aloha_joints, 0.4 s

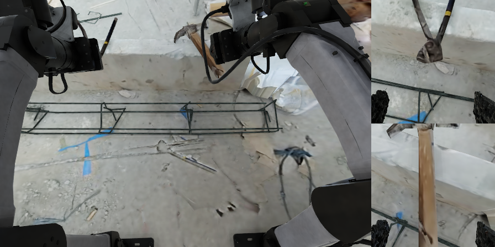R joints 12 104 109 -52 -5 -5, 471 -92 289, 64 22 -74, 33 -94 0, 77. L joints 8 93 97 -51 0 -1, 435 272 287, 66 8 -75, 14 -99 1, 77. Camera 68 35 641, 46 -4 -89, -4 -100 2
[0.144, 1.630, 1.684, -0.893, 0.009, -0.011, 0.82, 0.210, 1.809, 1.895, -0.915, -0.090, -0.095, 0.82]

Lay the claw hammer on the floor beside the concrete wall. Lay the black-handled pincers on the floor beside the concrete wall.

[0.137, 1.696, 1.645, -0.757, -0.014, -0.029, 0.81, 0.236, 1.923, 1.937, -0.767, -0.088, -0.090, 0.81]
